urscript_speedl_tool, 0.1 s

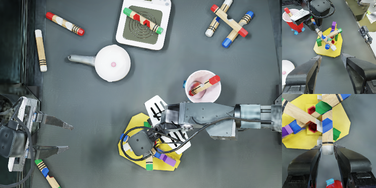R 4 762 -44, -30 93 -18, -54 -1 84, 19. L -205 604 -58, 83 53 -16, -19 0 -98, 35. Camera 863, -5 100 7, 100 6 0

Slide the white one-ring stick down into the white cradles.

speedl(in_tool([-0.010, -0.024, 0.003, 0.00, 0.00, 0.00]), a=5) # right
rq_move(255) # right
speedl(in_tool([0.000, 0.000, 0.000, 0.00, 0.00, 0.00]), a=5) # left
rq_move(108) # left
